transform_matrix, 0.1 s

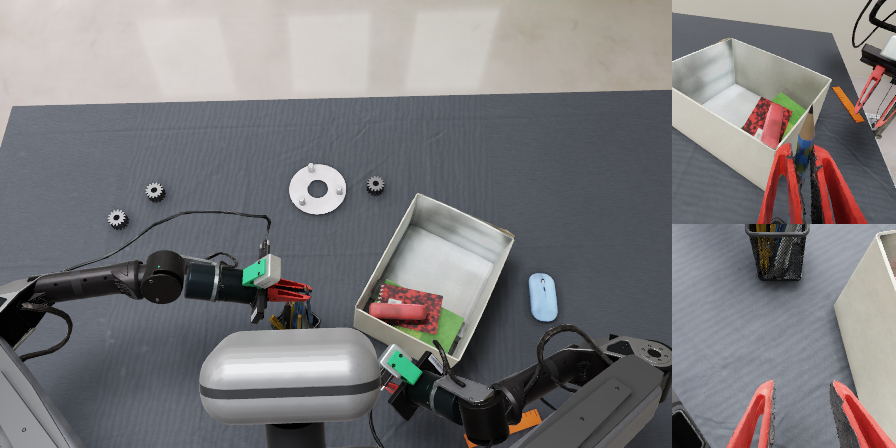R 207 -151 178, 43 48 -76, 75 -66 1, 30. L 337 2 276, -6 -94 -34, -99 3 10, 6. Camera 27 -46 1208, 43 -2 -90, -5 -100 0
right matrix: 0.500 0.751 0.431 0.207 0.577 -0.660 0.481 -0.151 0.646 0.009 -0.763 0.178; gripper: 0.030
left matrix: 0.086 -0.994 -0.061 0.337 -0.345 0.028 -0.938 0.002 0.935 0.102 -0.341 0.276; gripper: 0.006

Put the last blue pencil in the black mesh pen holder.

right matrix: 0.500 0.751 0.431 0.207 0.577 -0.660 0.481 -0.151 0.645 0.008 -0.764 0.177
left matrix: 0.091 -0.995 -0.048 0.340 -0.342 0.014 -0.940 0.004 0.935 0.102 -0.339 0.270; gripper: 0.000
